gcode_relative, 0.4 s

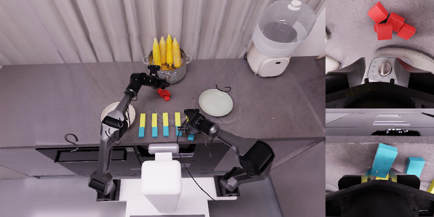R 255 -146 37, 30 -4 -95, 1 100 -3, 32. L 530 0 106, 45 -51 -73, 47 84 -29, 50. Camera -180 -1 913, 56 1 -83, -3 -100 -3

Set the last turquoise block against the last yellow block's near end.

T1 G91 G1 X14.5 Y0.3 Z-5.4 A0.3 B-0.4 C0.0 S0.0
T2 G91 G1 X0.0 Y2.0 Z-5.2 A0.5 B0.3 C0.0 S49.8
